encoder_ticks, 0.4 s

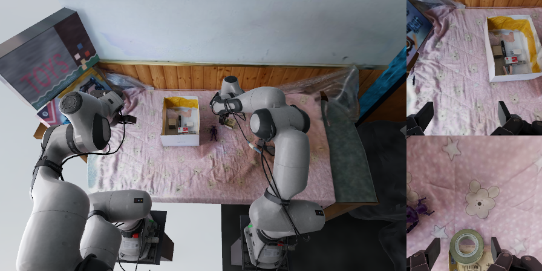R joints 2 46 16 -92 -16 135 -40, 666 -121 33, 0 1 -100, 90 -43 -1, 72. L joints 7 -63 5 -162 -3 127 10, 351 356 398, 47 -3 -88, 0 -100 4, 89. Camera -194 -16 1157, 55 2 -84, 5 -100 1
2067,2576,2233,1005,1862,3587,1591,72,2131,1336,2101,201,2014,3493,2164,89

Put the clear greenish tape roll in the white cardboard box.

2072,2592,2227,1012,1857,3599,1595,73,2131,1336,2101,201,2014,3493,2164,89
